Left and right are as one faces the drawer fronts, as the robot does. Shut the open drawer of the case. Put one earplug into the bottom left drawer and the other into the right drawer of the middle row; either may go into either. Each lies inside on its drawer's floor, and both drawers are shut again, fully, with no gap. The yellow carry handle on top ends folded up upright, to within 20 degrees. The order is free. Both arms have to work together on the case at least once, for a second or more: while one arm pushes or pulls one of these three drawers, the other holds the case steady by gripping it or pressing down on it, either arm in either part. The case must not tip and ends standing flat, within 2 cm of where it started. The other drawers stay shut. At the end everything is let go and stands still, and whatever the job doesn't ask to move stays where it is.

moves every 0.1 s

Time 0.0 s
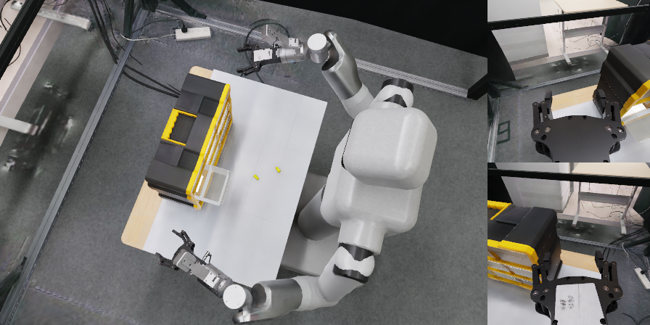C573 R496776422404528502503500600070e612799378 L447772271421528555557499582070e566798238

R492496488500500499460 L513512507492501507460
R483491476500501499460 L526524514485502513460
R475488465500500500460 L537536521481503514460
R473489462500500499460 L540539522479503515461
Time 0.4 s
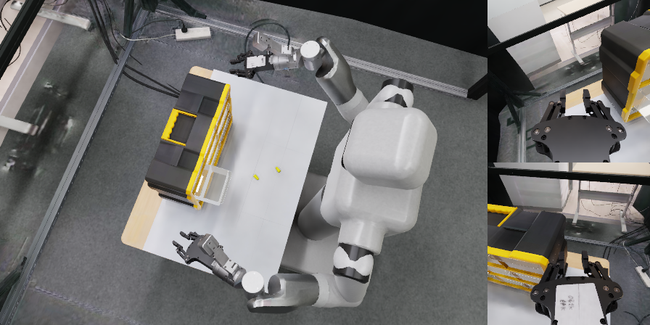C573 R490774413405531505505500600019e607800376 L456781276416523550555531578019e584796237

R472495461500500499472 L542539524479504516473
R471499461500499500489 L542540524480504516489
R475506466 L542540525480504515500e546469483
R480508473499500499500 L541541525480504514500e535471481
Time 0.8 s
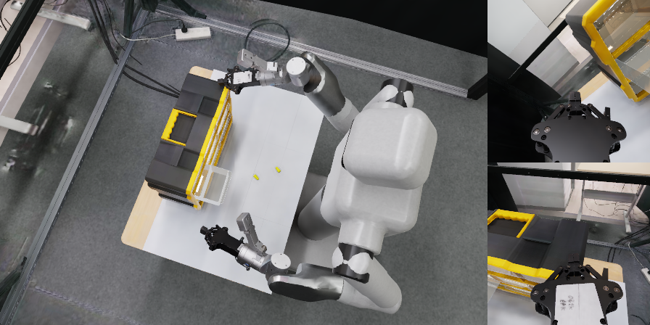C573 R480775400406532505505500600000e600801371 L471794285413515547543567560000e606786235

R489505485 L539540530479505514500
R496500493e501499505 L536537532480504515500
Re504499509 L533532537480504516500
L531531540480504515500e499499498
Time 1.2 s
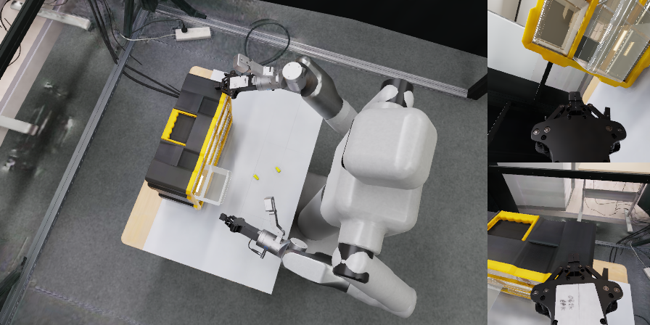C573 R478775397406532505506500600000e599801371 L483806296412509547528589536000e612781233

L527527543480503516500e492506499
L525526547479504517500
L521521543483504514500
L518518536486503512500
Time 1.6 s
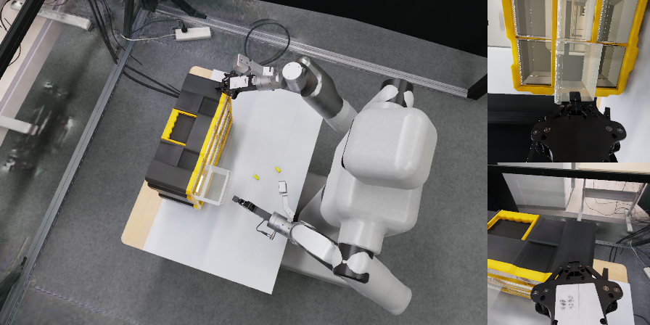C573 R478775397406533505505500600000e599801371 L494816314413501550503600504000e609784235

Re504499507 L509510520493501507500e490507501
Re504499507 L503504507e492504495
hold
hold
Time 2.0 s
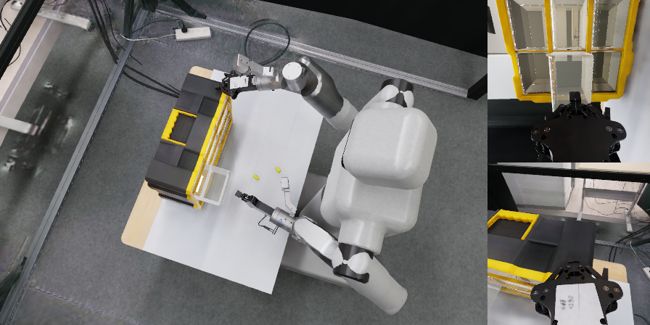C573 R478776397406533505506500600000e600801372 L496818318413500550500600500000e607786236

hold
hold
hold
hold
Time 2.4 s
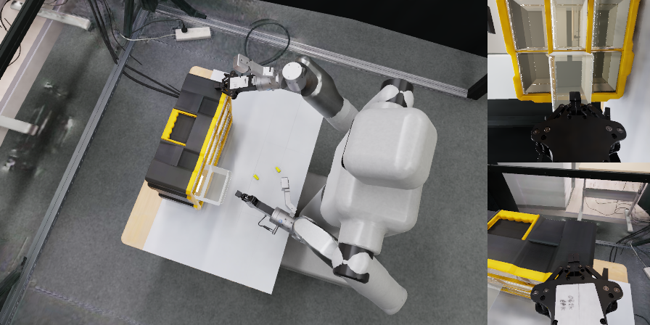C573 R478775397406533505505500600000e600801372 L496818318413500550500600500000e607786235

R500503500
R500507500
R500507500
R500505500
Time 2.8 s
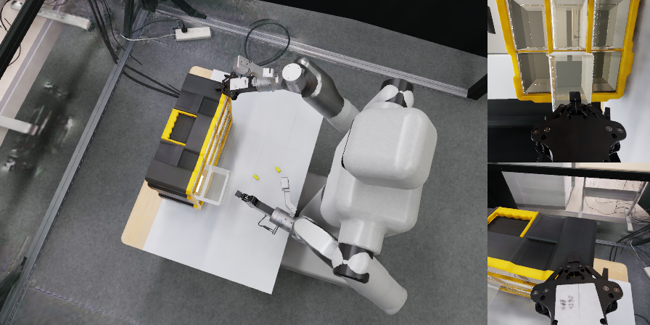C573 R478777397406533505505500600000e601801372 L496818318413500550500600500000e607786235

R500504500
R500504500
R500504500
R500505500
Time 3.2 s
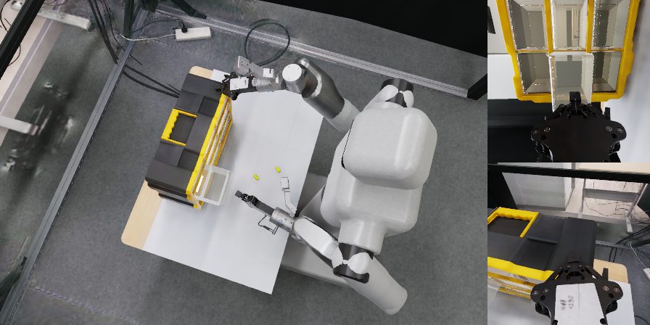C573 R478777397405532505505499600000e602801372 L496818318413500550500600500000e607786235

R500505500
R500505500
R500506500
R500506500
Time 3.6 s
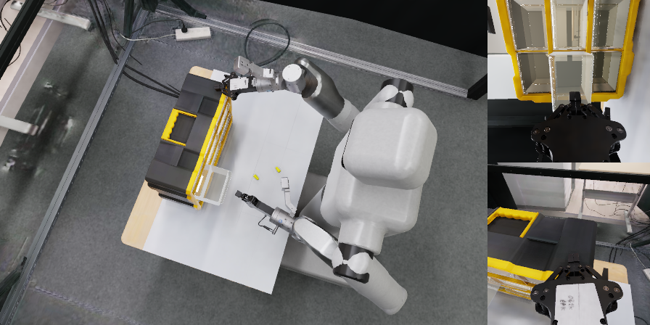C573 R478777397405532505505499600000e602801372 L496818318413500550500600500000e607786235

R500506500
R500506500
R500506500
R500506500
R500507500
R500507500
R501507500
R501507500 L487500503
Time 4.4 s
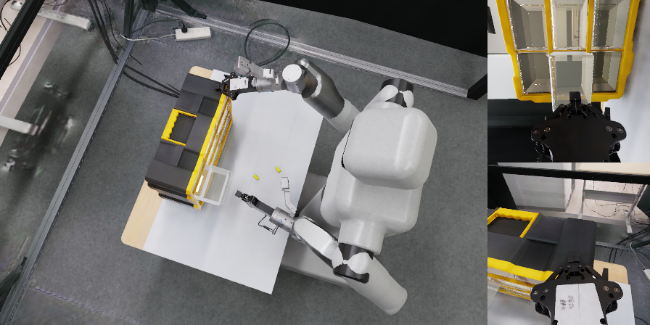C573 R477777397405531505505499600000e602801372 L495818318414500550500600500000e606786236

R501507500 L473500506
R501507500 L471499506
R501507500 L477499505e479512501
R501507500 L482500505500498499500e482509501
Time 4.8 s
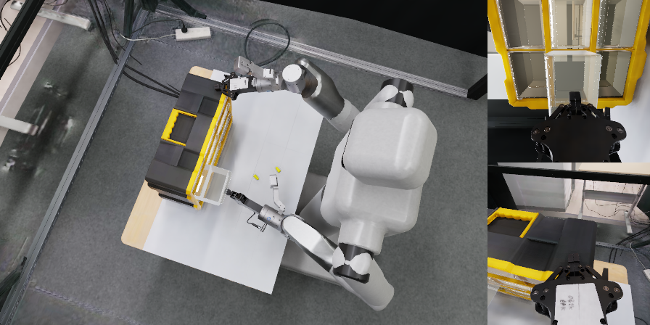C573 R477777397405531505505499600000e602801372 L486818320413499550500600501000e600791237

R500506500 L485500506499496500500
R500506500 L487500506500496500500
R501506500 L486501506500496500500
R501506500 L486501505500495500500e485507506
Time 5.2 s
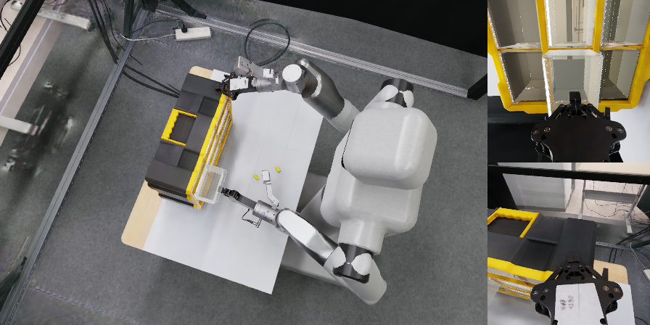C573 R477777397405531505505499600000e602801372 L480818321411500545500600500000e596794241

R501506500 L486501505500495500500e483507503
R501506500 L487500506499497500500
R500506500 L486501506500496500500
R500506500 L486500506500496500500
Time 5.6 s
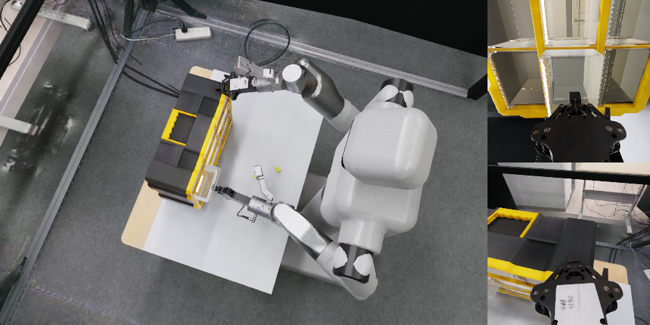C573 R477777397405531505505499600000e602801372 L473818323407500538500600500000e589796245

R501506500 L486500506500496499500e483506506
R501506500 L486500505500495500500e480506503
R501506500 L486500506500496501500
R501506500 L486501506
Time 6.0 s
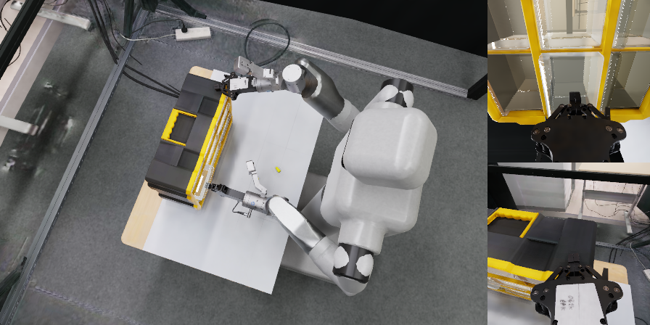C573 R477777397405531505505499600000e602801372 L468818325405500532499600500000e583799247

R500506500 L486500506500498499500
R500506500 L487500505e481503501
R501506500 L489500504e479503497
R501506500 L494500503
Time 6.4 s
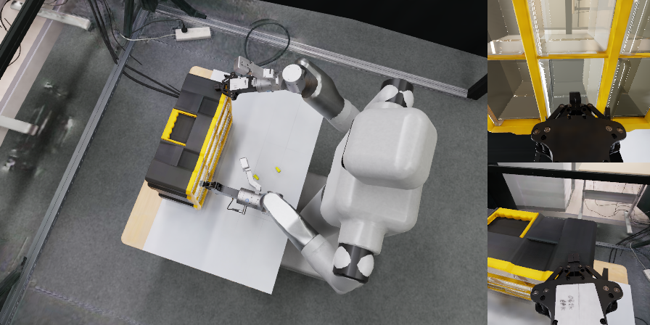C573 R477777397405531505505499600000e602801372 L463818326405500530500600500000e578800248

R501506500 L498500502
R500506500
R500506500
R501506500
R501506500
R500506500
R500506500
R501506500 L514509497501500502524
R501506500 L528517493502500505524
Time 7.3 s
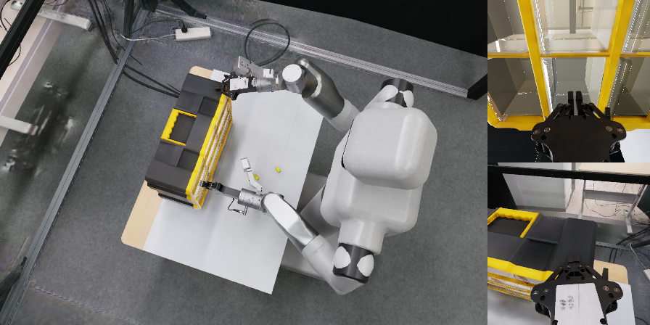C573 R477777397405531505505499600000e602801372 L466818325405496530496600501012e578800248

R500506500 L525534495501500503519
R500506500 L513542498501501502500e494502506
R501506500 L497532501500500502500e481504508
R501506500 L487521505
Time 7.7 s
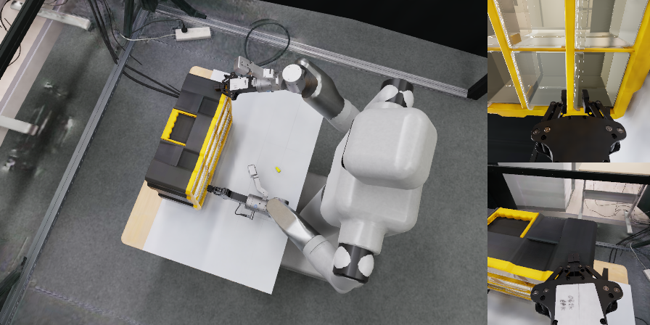C573 R477777397405531505505499600000e602801372 L470831324405492530493600503023e578800249

R500506500 L485508506
R500505500 L488502505
R501505500 L494500503
R501505500 L498501501e493500498
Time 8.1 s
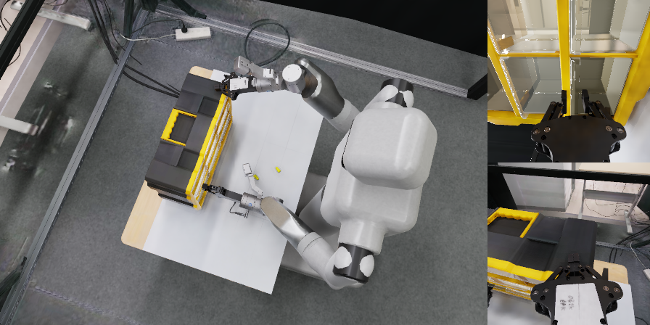C573 R477777397405531505505499600000e602801372 L466832326405491530491600502023e573800252

R500505500 L500502501e495500497
R500505500
R501505500
R501505500
R500505500
R500505500
R501505500 L501500500501501501495
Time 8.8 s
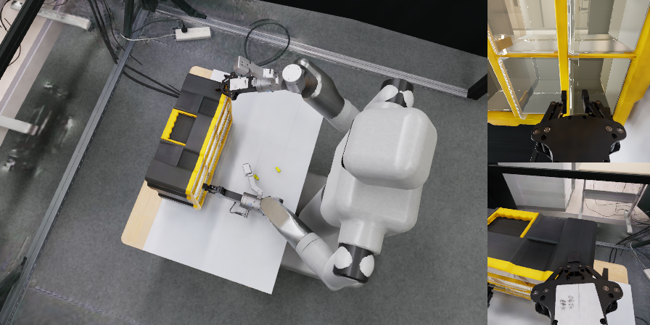C573 R477777397405531505505499600000e602801372 L466832326405491530492600502023e572801252

R501505500 L501500500501501501495
R500505500 L500501499500500500477
R500505500 L499500500500500500480
R501505500 L499499500501500500491e492500495
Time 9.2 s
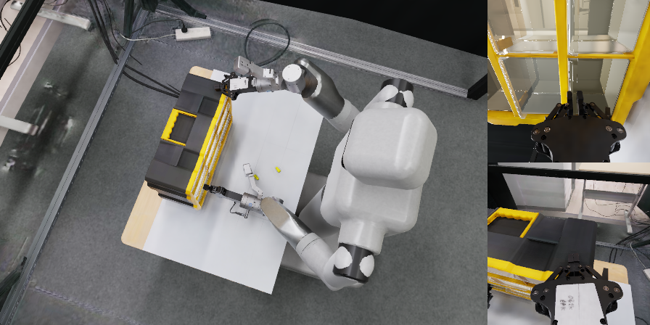C573 R477777397405531505505499600000e602801372 L466833326405491531492600503007e572801252

R501505500 L499499500501500500494e491500494
R500505500 L514499496500501501494
R501505500 L529499490500500500494
R501505500 L539500487
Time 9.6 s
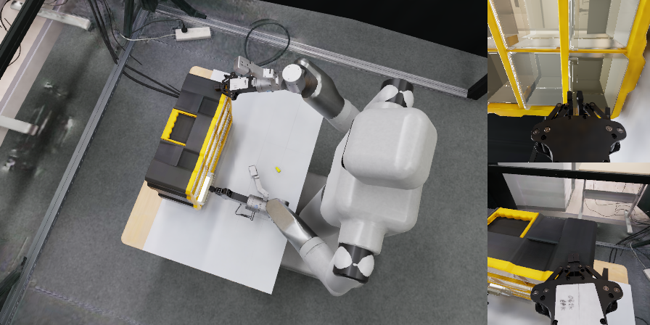C573 R477777397405531505505499600000e602801372 L471833325405491531492600503007e574800248

R500505500 L541500486
R500505500 L536500488
R501505500 L532500489
R501505500 L524500492
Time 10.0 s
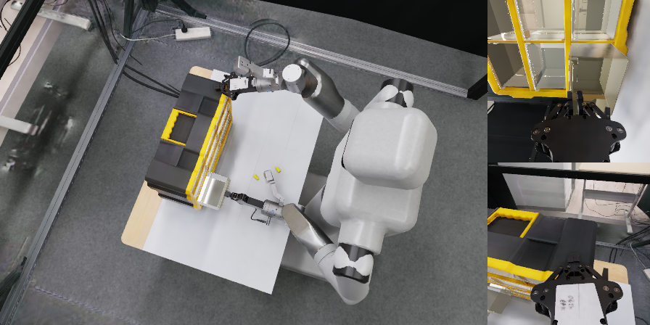C573 R477777397405531505505499600000e602801372 L485833320405491531492600503007e583798242

R500505500 L518500494e505496490
R500506500 L510500496e500498492
R501506500 L506500498
R501505500 L503500499
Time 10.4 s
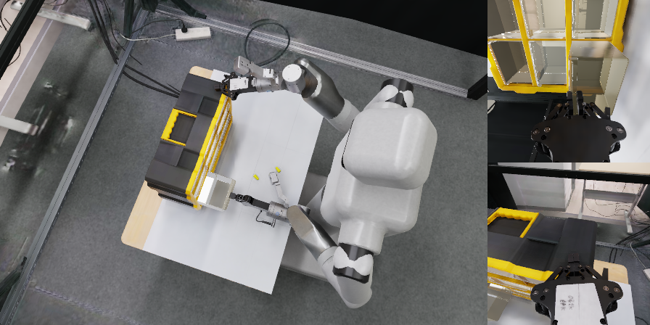C573 R477777397405531505505499600000e602801372 L490833318405491531492600503007e585797239

R501506500 L502500499
R501506500
R500506500
R500506500
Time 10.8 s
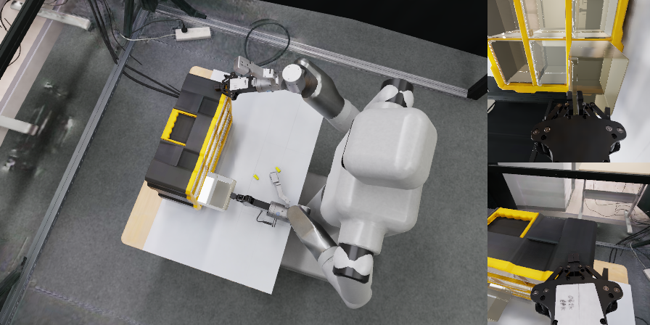C573 R477777397405531505505499600000e602801372 L490833318405491531492600503007e585797239

R501506500
R501506500
R501506500
R501506500 L500500500500500500526
R500506500 L500500500500500500526
R500506500 L502499500491507498520
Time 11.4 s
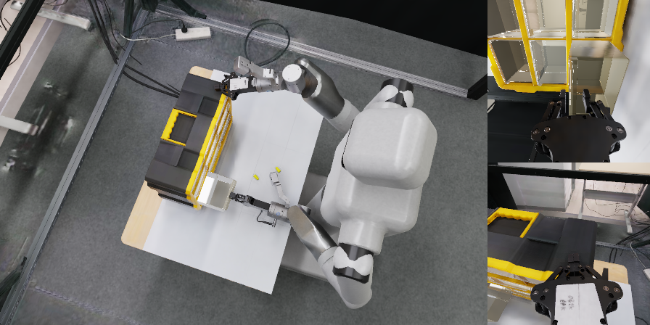C573 R477777397405531505505499600000e602801372 L491833318406493533493600501029e584796236

R501506500 L504499500482514495505
R501506500 L506498498478516494500
R501506500 L507497500478517494500
R501506500 L507495503480517495500
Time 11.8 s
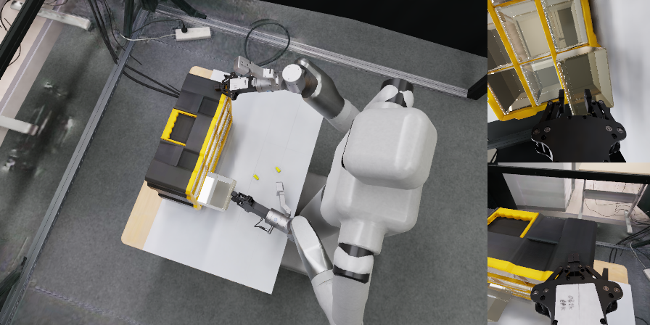C573 R477777397405531505505499600000e602801372 L493834318416515551500596471031e574789218

R500506500 L507496504480517495500
R500506500 L510499509479517494500
R501506500 L511501514479516495500
R501506500 L512502517479516495500
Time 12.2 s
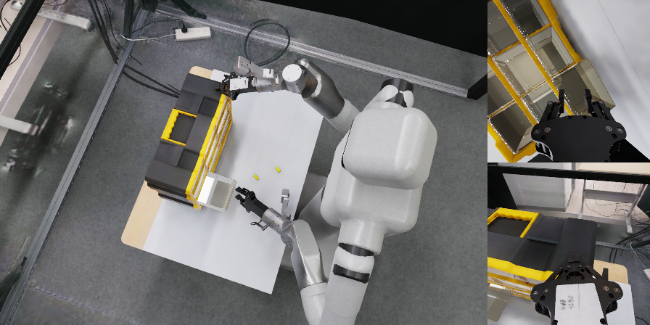C573 R477777397405531505505499600000e602801372 L498836322432541561498582442031e562783209

R501506500 L512502518479517495500
R501506500 L510501518480517495500
R500506500 L509502517480516495500
R500506500 L509502518480516495500
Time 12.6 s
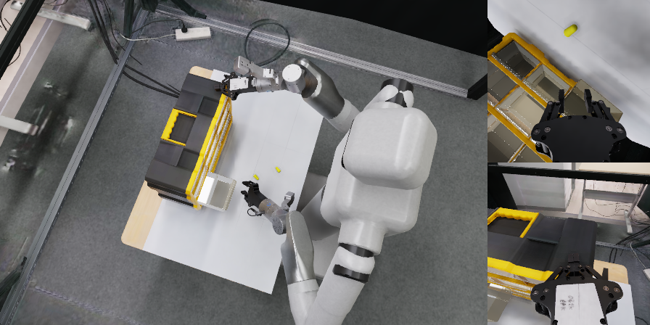C573 R477777397405531505505499600000e602801372 L503839327450564559490563423031e552783211

R501506500 L510501520480516495500
R501506500 L509500520480516495500
R501506500 L509501521480516495500
R501506500 L508502520480516495500
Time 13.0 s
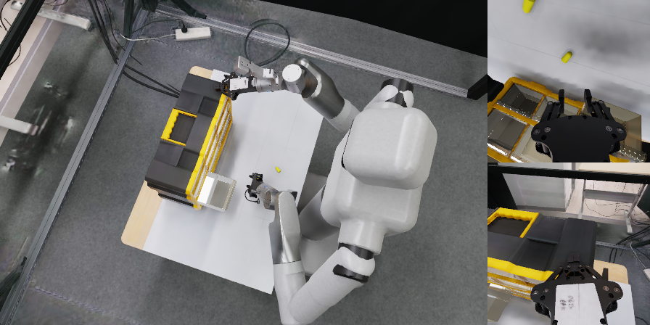C573 R477777397405531505505499600000e602801372 L509842334472586542473535410031e538787228

R500506500 L509502521480516495500
R500506500 L508503520480516495500
R501506500 L509503520480516495500e411443557
R501506500 L500502515478516498500e418429564
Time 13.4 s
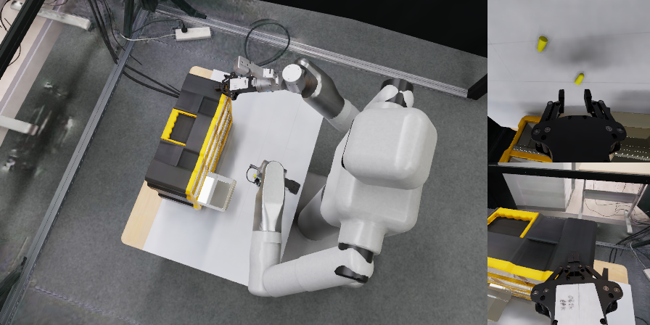C573 R477777397405531505505499600000e602801372 L518844341492598520455514412031e517779248

R501506500 L495502513478517500500
R501506500 L492500510488510502500
R500506500 L493499504496503502500e492486515
R500506500 L497501499e496493503
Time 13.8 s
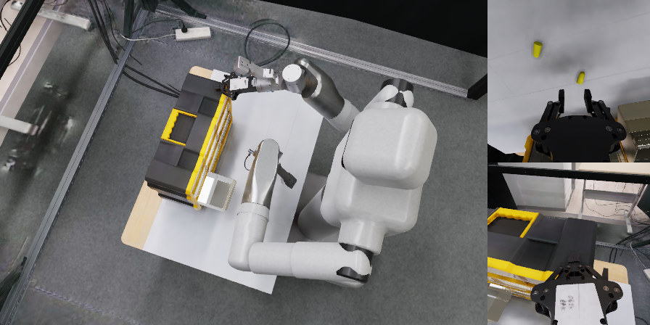C573 R477777397405531505505499600000e602801372 L516845343494600505445501416031e506765263

R501506500 L498500501
R501506500
R501506500
R500506500
R500506500
R501506500
R501506500 L497513496
R501506500 L495526493
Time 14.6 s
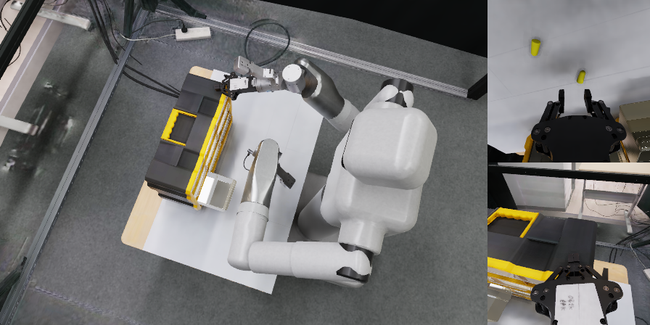C573 R477777397405531505505499600000e602801372 L515848344493600506445501417031e506765264

R501506500 L497528490
R500506500 L497523491e495491501
R500506500 L498515494e492485504
R501506500 L494508495
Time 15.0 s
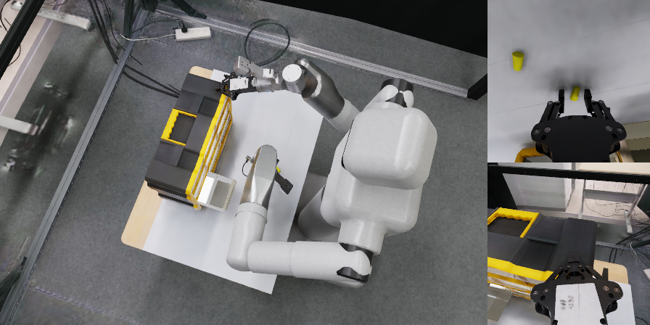C573 R477777397405531505505499600000e602801372 L514855341493600505445501416031e505763264

R501506500 L498503498
R501506500
R501506500
R500506500
R500506500
R501506500
R501506500
R501506500
R500506500 L500501501501500500488
